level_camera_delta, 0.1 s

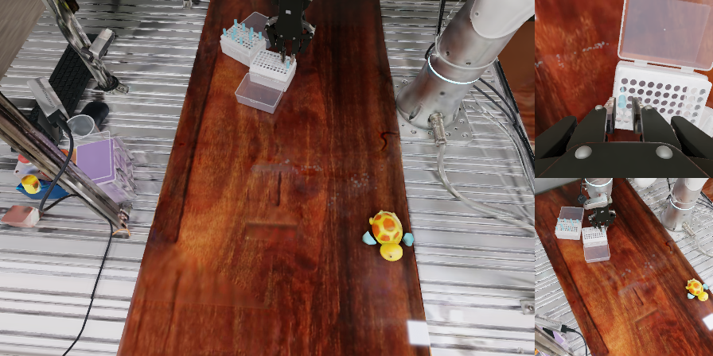R 54 597 670, -1 100 0, -97 -1 25, 16. Camera 691, 0 89 45, 100 0 0

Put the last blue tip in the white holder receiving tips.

R503514500500500499501
